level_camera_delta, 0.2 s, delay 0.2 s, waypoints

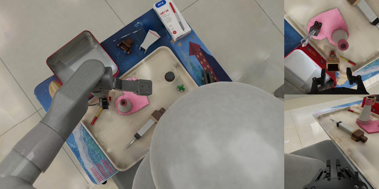R 197 1195 52, -93 34 -16, -17 0 99, 12. L -115 1111 175, 2 100 0, 4 0 -100, 48. Camera 1241, 0 99 16, 100 0 0

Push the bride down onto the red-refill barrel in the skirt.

R500500500501500500499 L490505505500505502501
